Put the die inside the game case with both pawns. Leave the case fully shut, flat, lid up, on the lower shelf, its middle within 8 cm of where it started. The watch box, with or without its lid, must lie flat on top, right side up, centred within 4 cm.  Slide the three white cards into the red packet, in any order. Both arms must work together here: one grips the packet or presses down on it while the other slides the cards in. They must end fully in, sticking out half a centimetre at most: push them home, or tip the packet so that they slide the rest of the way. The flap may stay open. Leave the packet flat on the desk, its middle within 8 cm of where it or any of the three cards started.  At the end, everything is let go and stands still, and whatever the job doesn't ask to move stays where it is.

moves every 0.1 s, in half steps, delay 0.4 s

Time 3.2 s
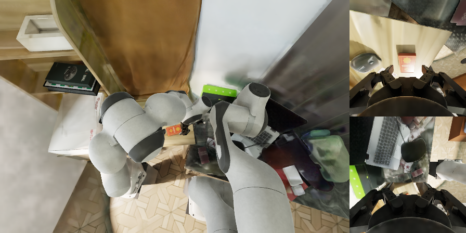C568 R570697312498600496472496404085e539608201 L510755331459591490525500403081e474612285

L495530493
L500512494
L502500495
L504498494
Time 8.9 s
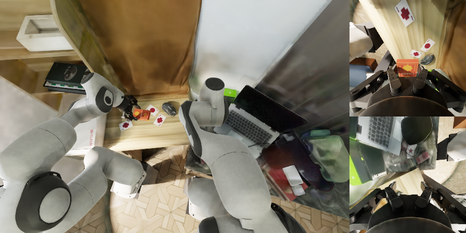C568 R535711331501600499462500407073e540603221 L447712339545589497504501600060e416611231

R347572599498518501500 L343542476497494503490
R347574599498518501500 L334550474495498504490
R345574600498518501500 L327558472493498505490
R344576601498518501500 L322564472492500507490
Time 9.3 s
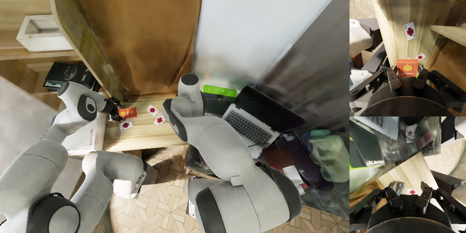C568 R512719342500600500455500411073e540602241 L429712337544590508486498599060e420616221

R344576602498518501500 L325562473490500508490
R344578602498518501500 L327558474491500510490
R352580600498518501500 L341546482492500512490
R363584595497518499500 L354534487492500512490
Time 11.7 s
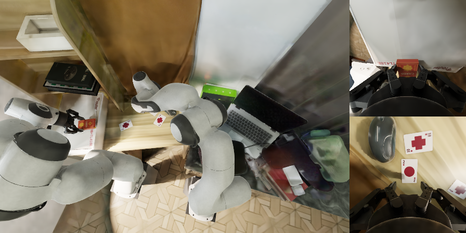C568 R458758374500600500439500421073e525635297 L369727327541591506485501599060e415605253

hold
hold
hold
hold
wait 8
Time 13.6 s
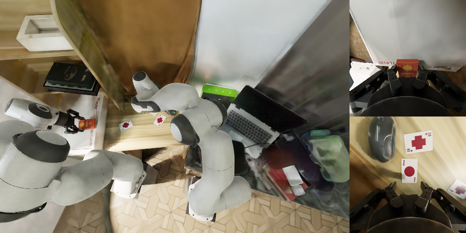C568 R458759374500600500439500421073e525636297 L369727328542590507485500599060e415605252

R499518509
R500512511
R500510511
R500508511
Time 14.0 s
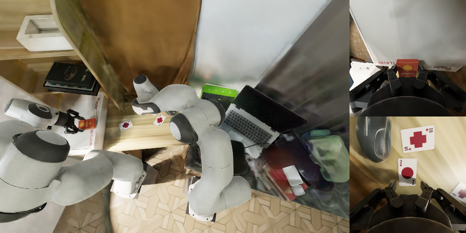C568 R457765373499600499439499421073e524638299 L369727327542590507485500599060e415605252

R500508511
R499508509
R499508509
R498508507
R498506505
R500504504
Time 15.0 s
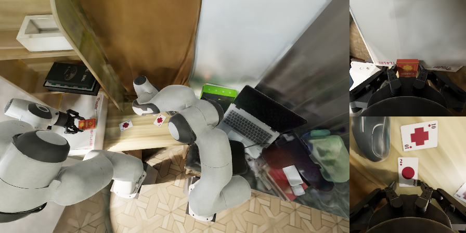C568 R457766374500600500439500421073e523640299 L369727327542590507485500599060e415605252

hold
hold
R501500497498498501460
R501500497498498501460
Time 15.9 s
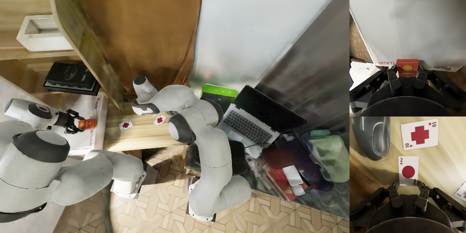C568 R456766374500600501439500421051e523640299 L369727327542591507485500599060e415605252

R507500497
R507500497
R507500497
R507500497
R508478493
R508458488
R507440485498476501490
R506426476498452501490
R507428463498412501490
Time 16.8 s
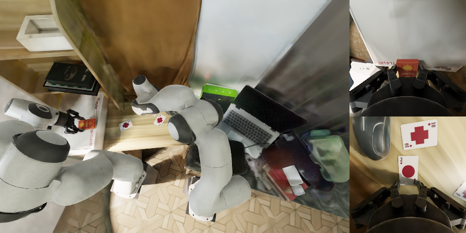C568 R457766374500600500439500421052e523639299 L369727327542591507485500599060e415605252

R512440448498382501490
R519462433498364501490
R525480420498356501490
R528494410500352500490
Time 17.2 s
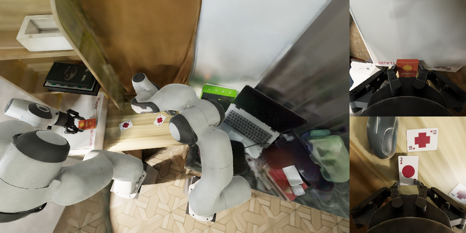C568 R457759374500600500453500412052e525636298 L369727327542591507485500599060e415605252

R529502408501350502490
R526504406501348504490
R526502406501348504490
R520496430501392504490
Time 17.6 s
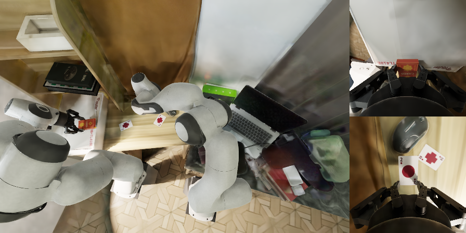C568 R458755368501600499510499401052e529632296 L369727327542591507485500599060e415605252

R514492454503434503490
R507488474504466505490
R502486484504480505490
R501486487504488505490
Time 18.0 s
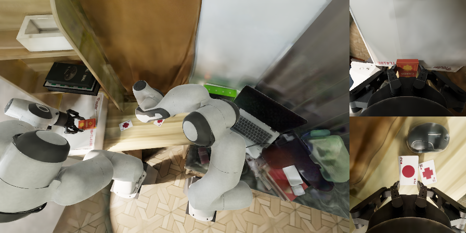C568 R462758355501600498578497437052e535629295 L369727327542591507485500599060e415605252

R502486489503490503490
R503488490503494503490
R503492492
R502496495
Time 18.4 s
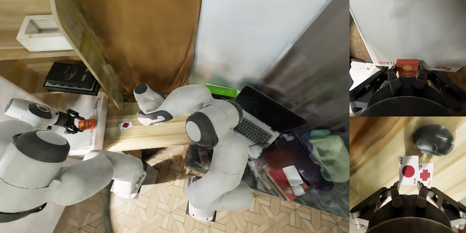C568 R462758353501600498585498447052e537627293 L369727327542591507485500599060e415605252

hold
hold
R497502503
R497502503
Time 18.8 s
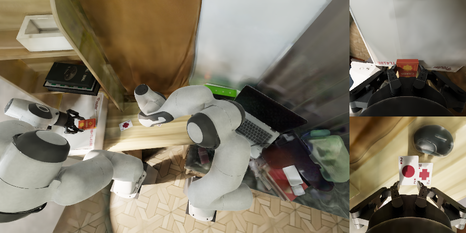C568 R463756352500600500586500450052e538626292 L369727327542591507485500599060e415605252

R497502503
R497502503
R497502503
R497502503
R497502503
R497502503
R497502503
R497502503
R497502503
R497502503
R496502501
R498504501
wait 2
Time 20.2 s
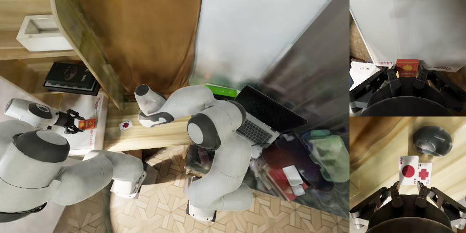C568 R463756352500600500586500450052e538625292 L369727327542591506485500599060e415605252

hold
hold
hold
hold
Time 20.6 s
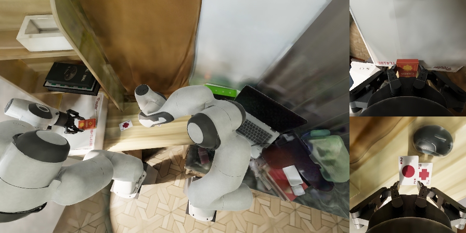C568 R463756352499600500586500450052e538626292 L369727327542591506485500599060e415605252

R518506480
R538514460
R556522440
R570524426
R569522435
R563520446505500496490
R544514464505502496490
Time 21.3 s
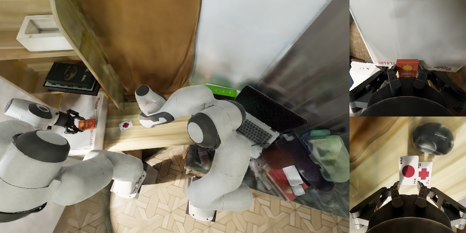C568 R464759350499600498586500450052e539625292 L369727327542591506485500599060e415605252

R530508478505502496490
R520502486505502496490
R516500492506502498490
R514500492506502498519
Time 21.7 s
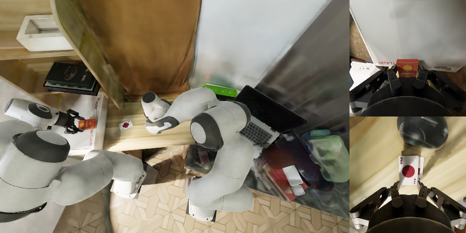C568 R470763343499600497587500450052e541624291 L369727327542591506485500599060e415605252

R514500491505502496519
R514502491503500497519
R512504491503500497512
R510504492
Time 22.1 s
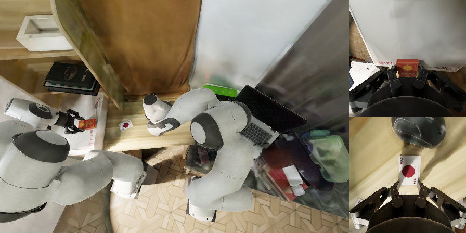C568 R472765342499600498587500450052e541624291 L369727327542591506485500599060e415605252

R510506492
R507506491
R507504491
R505504492
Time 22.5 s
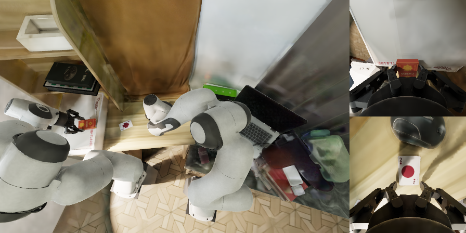C568 R472765342499600498587499450071e541624291 L369727327542591506485500599060e415605252

R505502492
R505502492
R505502492
R506500493
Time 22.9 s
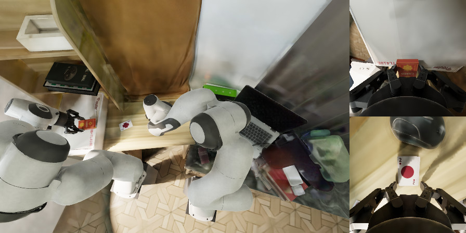C568 R473766342500600498587499450071e540624291 L369727327542591506485500599060e415605252

R506496498
R504494500
R504494500
R503494501
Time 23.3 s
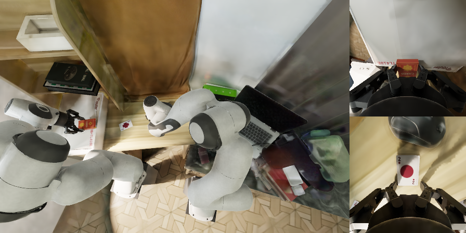C568 R473767340500600498587499450071e540624291 L369727327542591506485500599060e415605252

R502494499
hold
hold
hold
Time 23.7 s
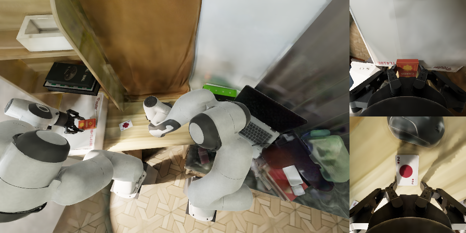C568 R473766340500600499586499450071e540624290 L369727327542591506485500599060e415605252

hold
hold
R498502501500502500461
R498502501500502500461
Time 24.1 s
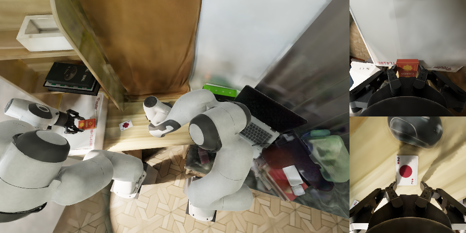C568 R474766340501600500587499450071e540623290 L369727327542591506485500599060e415605252

R498502501500500500464
R502504499500500500474
R502508493496500501484
R501520487494500500493
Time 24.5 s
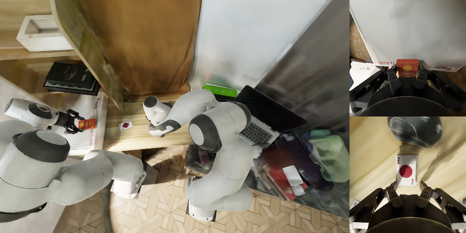C568 R473766340500600500586499450063e540623289 L369727327542591506485500599060e415605252

R500532483490502502500
R498534484490502502500
R498534484490502502500
R498534484490502502500
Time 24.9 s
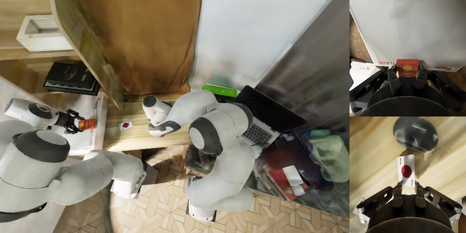C568 R474761342501600504587501450032e539620287 L369727327542591506485500599060e415605252

R498534484490502502500
R498534484490502502500
R498534484490502502500
R498520484490500502500
R498504484490498502500
R494492483490458502500
R490482485489416500500
R477478485491382499500
R467480493494368500500
R453486501494362500500
R440494506494358500500
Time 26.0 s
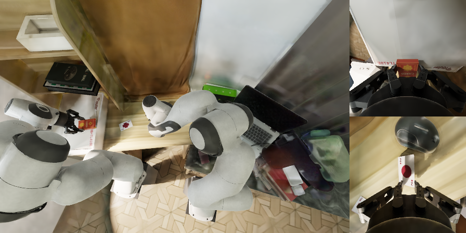C568 R473760341501600503593500463032e540620286 L369727327542591506485500599060e415605252

R430498512494356500500
R423502517494356500500
R422502519493356503500
R421502522493358503500
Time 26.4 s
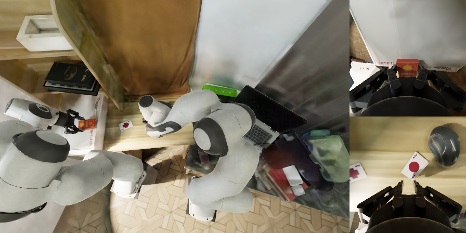C568 R468757339502600502596498528032e542621287 L369727327542591506485500599060e415605252

R421502522493358503500
R421502522492358501500
R421502522492358501500
R418502521492358501500
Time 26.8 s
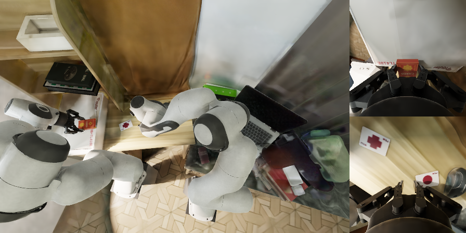C568 R458756338502600503553497585032e542625292 L369727327542591506485500599060e415605252

R437502520493398503500
R458504520494440502500
R477504519494472502500
R490502519496484501500
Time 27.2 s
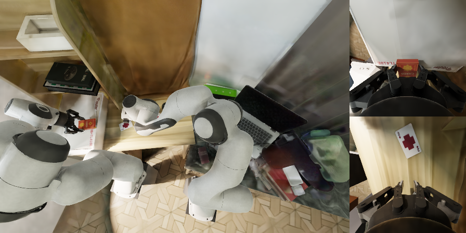C568 R448756339501600502485498599032e541632298 L369727327542591506485500599060e415605252

R492498518496490501500
R492496518496492501500
R493496515
R495500510
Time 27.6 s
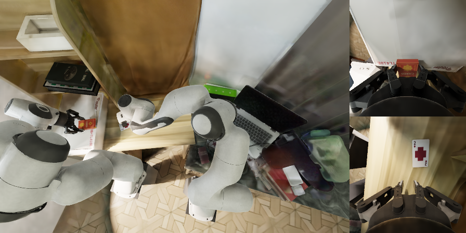C568 R444757339501600501463499593032e540636301 L369727327542591506485500599060e415605252

R500502504
hold
hold
hold
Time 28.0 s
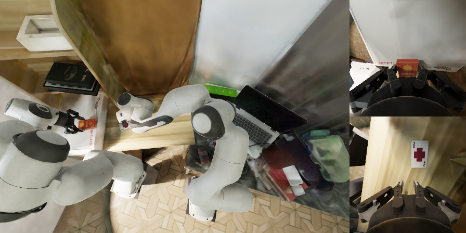C568 R443756341501600501460500591032e540637302 L369727327542591506485500599060e415605252

R501496497
R501496497
hold
R504498500
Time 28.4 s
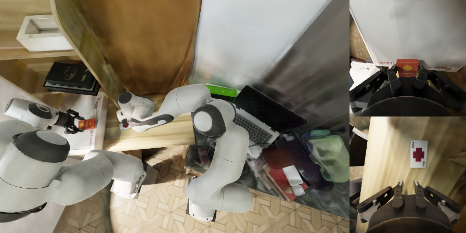C568 R443757341500600499459501591032e541639303 L369727327542591506485500599060e415605252

R504498500
R504498500
R504498500
R504498500
R504498500
R504498500
R504500500
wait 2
R503502497
hold
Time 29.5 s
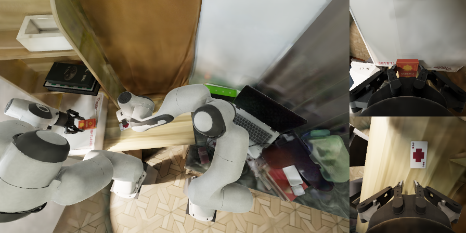C568 R443756341500600499459500591032e541639303 L369727327542591506485500599060e415605252

hold
hold
hold
hold
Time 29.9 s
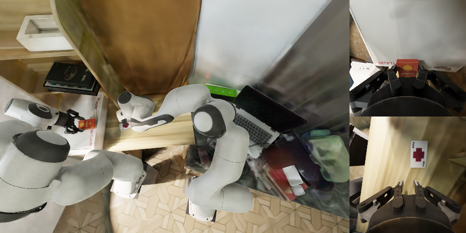C568 R443756341500600500459500591032e541638303 L369727327542591506485500599060e415605252

hold
R475508503500502500540
R453516507500502500540
R431522511500502500538
R413528514498502501529
R405534515496502501520
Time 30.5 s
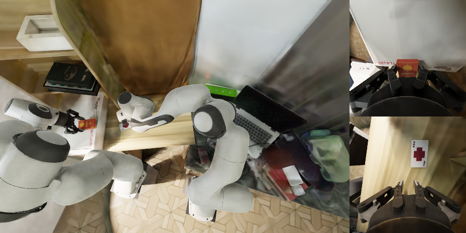C568 R443756341500600500459500591035e540639303 L369727327542591506485500599060e415605252

R406540517494502502510
R430546514494502500500
R456550513494504500500
R476548509493504498500
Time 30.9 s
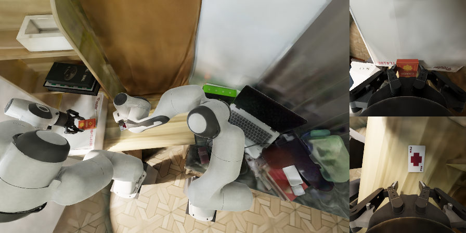C568 R437757342501600502459499591067e535640303 L369727327542591506485500599060e415605252

R485542510494504500500
R486534509
R486528508
R485522506
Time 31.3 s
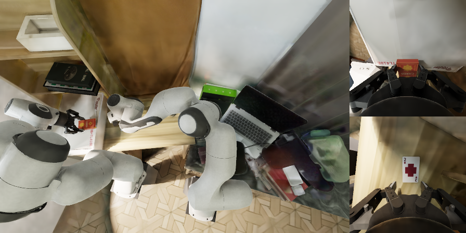C568 R428762342500600501459499591073e528646304 L369727327542591506485500599060e415605252

R485520506
R485518506
R485518506
R485518506
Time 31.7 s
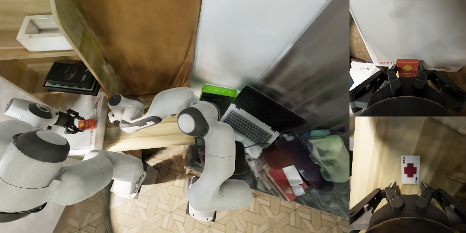C568 R429764343500600500460500591073e528648305 L369727327542591506485500599060e415605252

R485516506
R491514504
R495508504
hold
R503496501
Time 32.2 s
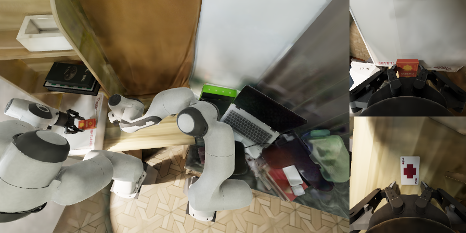C568 R427765343500600500460500592073e527649306 L369727327542591506485500599060e415605252

R503494501
R504496499
R504496499
R503496497
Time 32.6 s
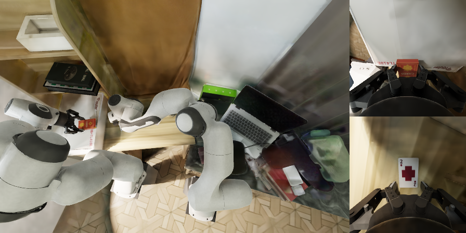C568 R426767344500600499460501592073e527651307 L369727327542591506485500599060e415605252

R503496497
R503496497
R503496497
R503496497
R503496497
R503496497
R503496497
R504496499
R504498499
R504498499
R504498499
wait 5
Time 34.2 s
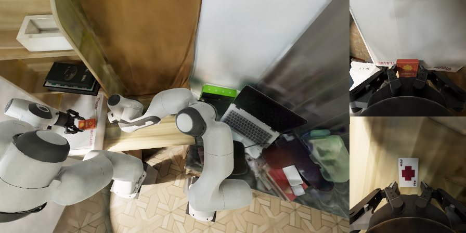C568 R426766343500600499460501592073e526651306 L369727327542591506485500599060e415605252

hold
hold
hold
R497500499500500500460
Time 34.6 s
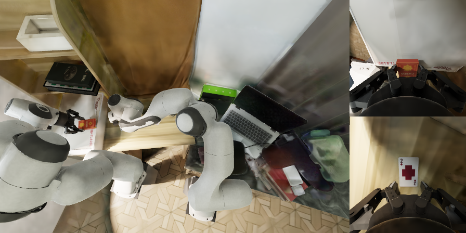C568 R427766344500600499460501592073e527651306 L369727327542591506485500599060e415605252

R497500499500500500460
R497500499500500500462
R499502498500500500472
R500506496499500498480
R499504498499500498480
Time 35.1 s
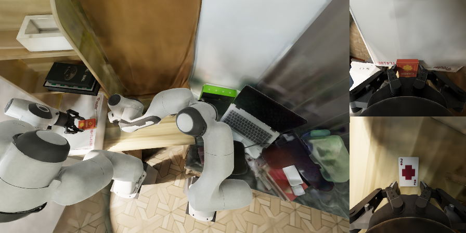C568 R427766344500600500460500592060e527651306 L369727327542591506485500599060e415605252

R499504498499500498480
R499504498
R499504498
R499504498
R499504498
R502480499499496498490
R504456500500492500490
R530450512500480500490
R555448526499468503490
R589458541499460503490
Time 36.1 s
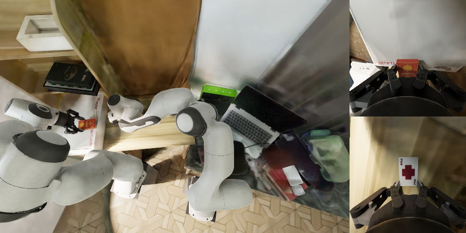C568 R427766343501600500460501591052e527650306 L369727327542591506485500599060e415605252

R612470547499456503490
R623478547499454503490
R622482543500452504490
R615482542500450506490
